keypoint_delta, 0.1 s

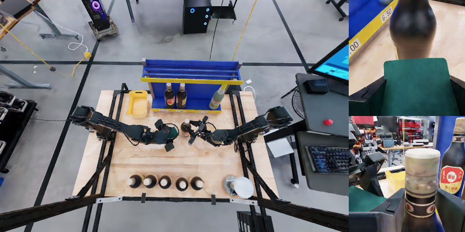R 67 724 277, -83 5 56, 56 -5 83, 28. L -7 780 241, 72 60 36, 43 2 -90, 51. Camera 929, 0 91 41, 100 0 0

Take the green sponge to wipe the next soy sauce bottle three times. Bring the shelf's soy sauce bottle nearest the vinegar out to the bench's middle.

R499514500516497524484500477 L500500500482499537518501463
